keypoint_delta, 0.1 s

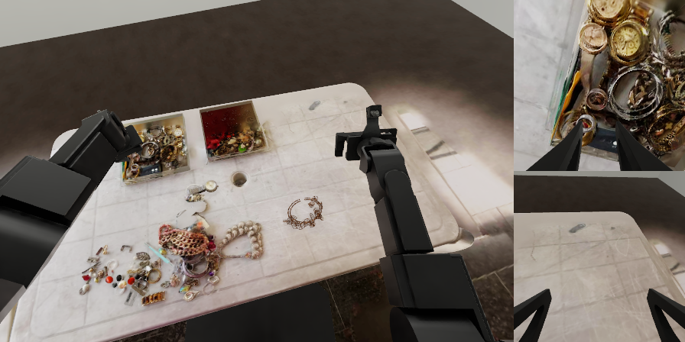R 289 500 405, 7 50 86, 99 -15 0, 99. L -371 587 389, -8 98 17, 82 -3 57, 33. Base. Camera 650, 1 87 50, 100 -1 0

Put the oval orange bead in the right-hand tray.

R500500500504499500495501500 L495471483493500501503501502 B500500500
